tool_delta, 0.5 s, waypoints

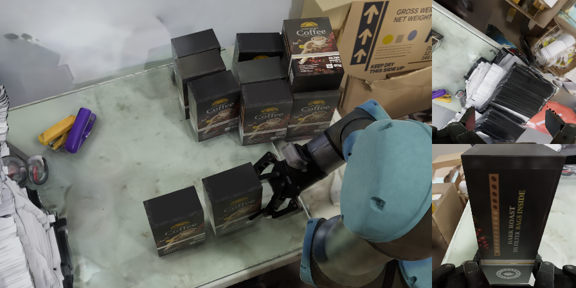R 70 956 425, -76 57 -31, -35 4 94, 60. L -236 579 78, -41 86 30, -58 1 -81, 88. Camera 1007, 0 86 51, 100 0 0

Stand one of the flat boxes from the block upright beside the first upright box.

R494504518498504497499
